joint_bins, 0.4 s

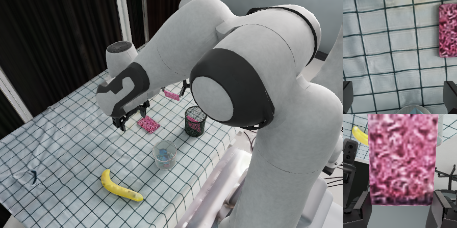R joints -19 12 33 -128 61 114 -9, 447 55 230, -26 82 -50, -91 -39 -16, 55. L joints 14 6 -19 -135 4 141 -48, 504 209 144, 0 1 -100, -8 -100 -1, 85. Camera 18 548 880, 42 -48 -77, -75 -66 -1

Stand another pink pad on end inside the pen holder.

112 124 115 82 170 103 108 45 104 151 128 153 140 124 97 254
